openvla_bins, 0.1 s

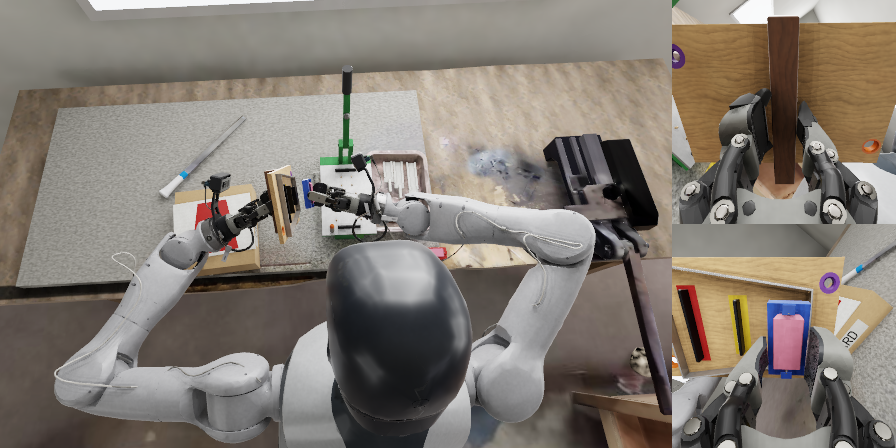R -57 -72 880, -98 -22 0, 5 -24 97, 33. L -140 -49 834, 88 -45 -15, -4 23 -97, 22. Camera 1015, -1 -34 -94

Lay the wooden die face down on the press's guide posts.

124 129 128 129 128 127 46 128 128 128 128 128 128 16
